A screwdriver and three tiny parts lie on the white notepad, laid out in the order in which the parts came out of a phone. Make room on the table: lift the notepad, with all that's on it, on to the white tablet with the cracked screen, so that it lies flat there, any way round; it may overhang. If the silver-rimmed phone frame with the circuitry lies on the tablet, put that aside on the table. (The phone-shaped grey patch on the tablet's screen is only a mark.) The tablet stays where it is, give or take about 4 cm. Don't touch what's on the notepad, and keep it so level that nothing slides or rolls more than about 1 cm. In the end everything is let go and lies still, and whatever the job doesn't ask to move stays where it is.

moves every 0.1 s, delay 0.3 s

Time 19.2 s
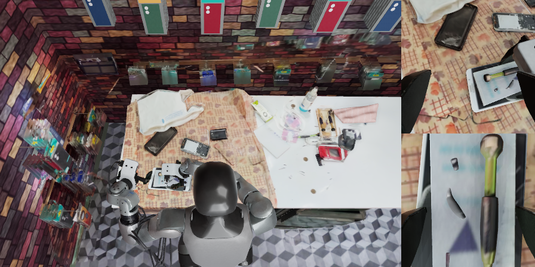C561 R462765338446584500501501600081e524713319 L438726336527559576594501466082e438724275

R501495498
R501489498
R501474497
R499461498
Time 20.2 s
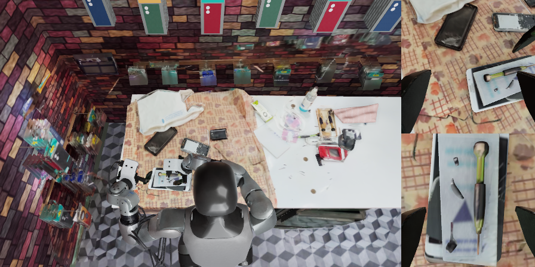C561 R468752338449586501502500600081e529708323 L438726336527559576594501466082e438724275

R495492500
R495492500
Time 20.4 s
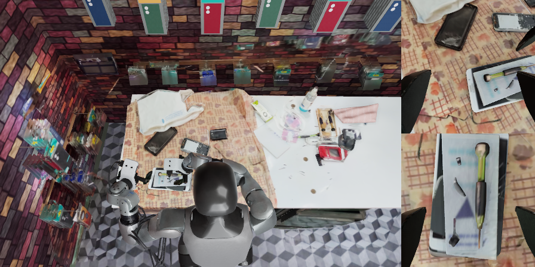C561 R468751338449586500501501600081e529708324 L438726336527559576594501466082e438724275

R495493500
R494493500
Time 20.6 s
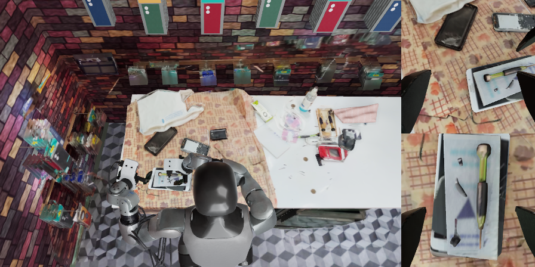C561 R468751338449586500501501600081e529708324 L438726336527559576594501466082e438724275

R494492500
R494492500
R494492500
R494493499
R494493499
R494493499
R494492499
R494492499
R496494500
R496495499
R496495499
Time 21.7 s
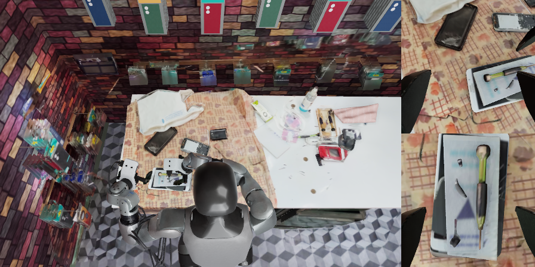C561 R467751338448586500501501600081e529708324 L438726336527559576594501466082e438724275

R496495500
R496495499
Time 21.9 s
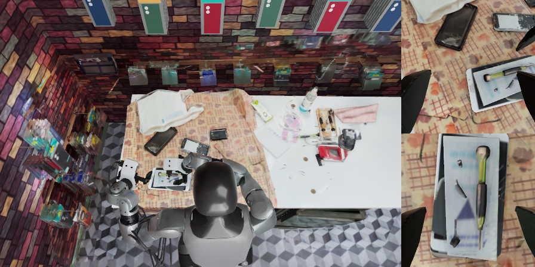C561 R467751338448586500501501600081e529708324 L438726336527559576594501466082e438724275

R496495500
R496495500
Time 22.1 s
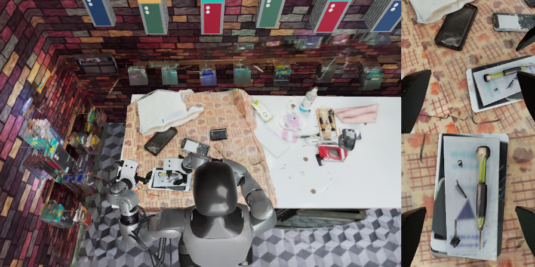C561 R467751338448586500501501600081e529708324 L438726336527559576594501466082e438724275

R496495499
R496495500
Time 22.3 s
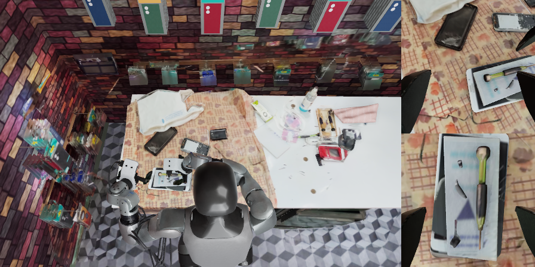C561 R467751338448586500501501600081e529708324 L438726336527559576594501466082e438724275

R496495500
R496495499
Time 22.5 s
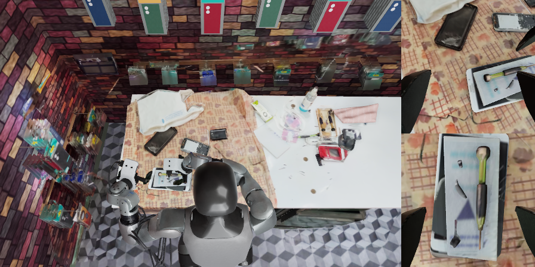C561 R467751338448586500501501600081e529708324 L438726336527559576594501466082e438724275

R496495500
R496495500
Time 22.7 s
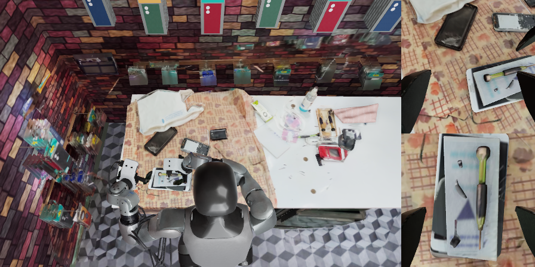C561 R467751338448586500501501600081e529708324 L438726336527559576594501466082e438724275

R496495499
R496495500
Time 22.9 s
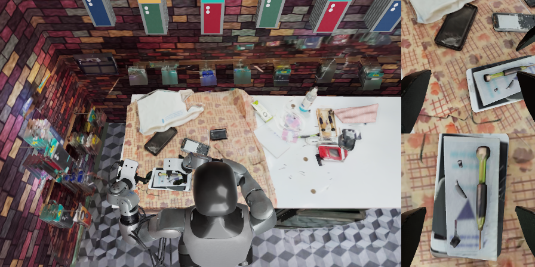C561 R467751338448586500501501600081e529708324 L438726336527559576594501466082e438724275

R496495500
R496495499
R496495500
R496495500
done
